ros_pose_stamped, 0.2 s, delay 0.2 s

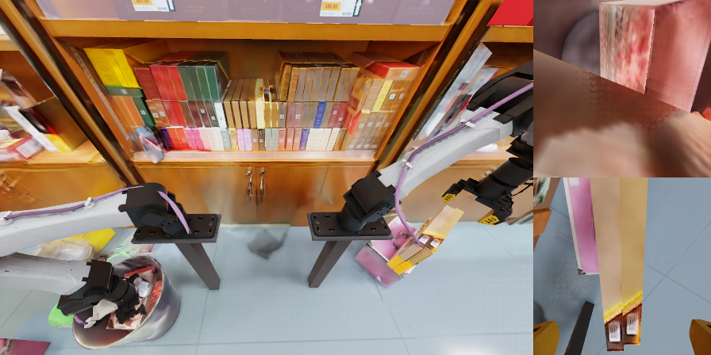R 66 -641 478, 0 -1 -100, -84 -55 0, 79. L -94 452 170, -1 2 -100, 82 58 1, 84. Camera -252 5 928, 73 -3 -69, -2 -100 1
right_pose: {position: {x: 0.0659, y: -0.6414, z: 0.4778}, orientation: {x: 0.880, y: -0.475, z: 0.003, w: 0.002}}
right_gripper: {position: 0.0791}
left_pose: {position: {x: -0.0939, y: 0.4523, z: 0.1697}, orientation: {x: -0.460, y: -0.888, z: -0.008, w: 0.008}}
left_gripper: {position: 0.0843}

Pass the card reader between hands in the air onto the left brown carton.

right_pose: {position: {x: 0.0658, y: -0.6412, z: 0.4779}, orientation: {x: 0.880, y: -0.475, z: 0.002, w: 0.001}}
right_gripper: {position: 0.0800}
left_pose: {position: {x: -0.0911, y: 0.4451, z: 0.1723}, orientation: {x: -0.460, y: -0.888, z: 0.003, w: -0.003}}
left_gripper: {position: 0.0856}
